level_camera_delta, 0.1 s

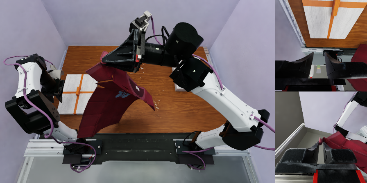R -74 284 257, -98 -18 1, -18 97 19, 12. L -420 697 338, 1 100 -2, 100 -1 2, 41. Camera 844, 1 87 49, 100 -2 0

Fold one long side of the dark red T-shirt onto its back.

R499502501499501499488 L500500500500500500499
